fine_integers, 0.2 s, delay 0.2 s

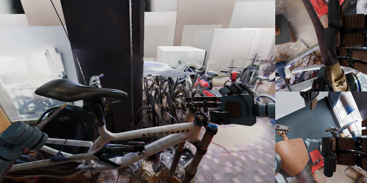R 419 -258 1355, -40 87 28, -49 -46 74, 144, tips -79 -43 124, -125 -204 92, -100 -216 87, -14 -81 61, 5 -92 52. L 465 570 1082, 9 -17 -98, -8 98 -18, 32, tips -72 79 104, -77 126 112, -50 127 108, -12 82 60, 8 92 53. Base. Head 0 24. Camera 44 -1 1571, 91 0 -42, 0 -100 -1
41922,-25844,135548,-9414,14934,23387,14423,-7865,-4257,12365,-12525,-20366,9179,-9998,-21631,8728,-1414,-8135,6104,539,-9160,5215,46528,57028,108154,-1405,30436,-2672,3248,-7242,7891,10361,-7657,12608,11231,-4981,12704,10807,-1205,8202,6035,823,9171,5276,0,0,0,2,4273

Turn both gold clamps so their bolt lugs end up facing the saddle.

41930,-25768,136190,-9418,14926,23400,14471,-7873,-4275,12362,-12543,-20391,9151,-10017,-21660,8696,-1415,-8157,6153,541,-9184,5284,46702,56752,110470,-1283,30251,-3189,0,-7251,7900,10354,-7661,12616,11232,-4977,12693,10804,-1206,8226,6091,824,9172,5280,-10,3,4,0,4271
